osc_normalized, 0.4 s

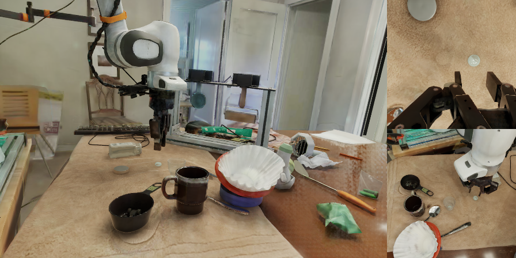R 454 31 72, 0 -1 -100, 61 79 -1, 38. Camera 209 -652 295, 45 86 -22, 89 -45 7

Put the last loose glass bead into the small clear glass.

[-0.001, 0.043, -0.059, -0.013, 0.001, 0.039, 0.13]
